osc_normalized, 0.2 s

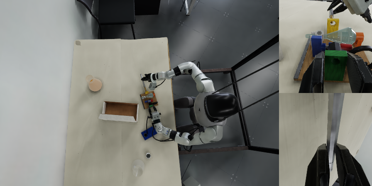R 354 -300 40, 77 -13 -62, 63 11 77, 10. L 314 -87 39, 19 -98 -10, -98 -19 1, 24. Camera 417 89 1143, -2 -25 -97, -100 10 0

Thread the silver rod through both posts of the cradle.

[-0.005, 0.048, -0.002, 0.003, -0.001, 0.005, 1.00, 0.000, 0.000, 0.000, 0.000, 0.000, 0.000, 0.72]
